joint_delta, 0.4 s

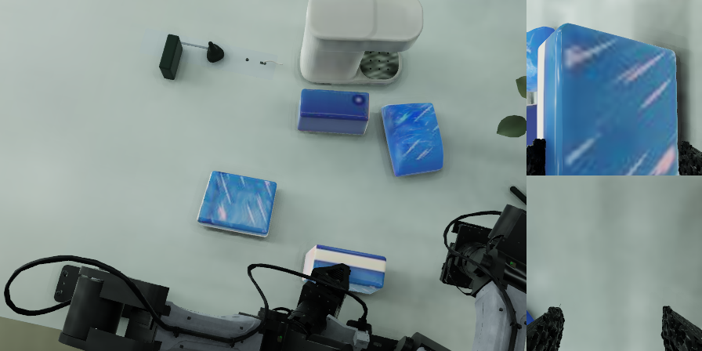R joints -16 68 37 -45 -6 75, 218 -325 68, 26 4 -96, -96 3 -26, 63. L joints -91 105 57 -10 -42 23, 106 -127 79, 66 -42 -63, -69 1 -73, 81. Camera 57 -2 1072, 21 5 -98, 22 -98 0

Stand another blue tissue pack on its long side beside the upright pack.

R500500500500500500499 L514457600287683409499
